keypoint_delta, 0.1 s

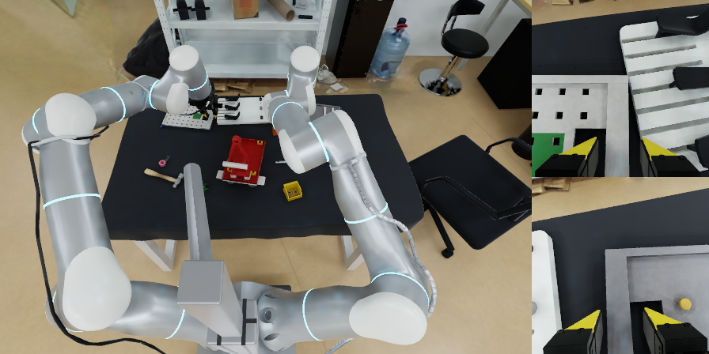R 152 935 970, 3 94 34, 99 2 -14, 33. L -230 932 931, 6 96 27, 99 -3 -14, 34. Camera 965, 1 84 55, 100 -2 0

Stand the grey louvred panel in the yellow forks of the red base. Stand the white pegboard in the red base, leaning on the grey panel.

R498500500532500496468499506 L499503500465500506532498497
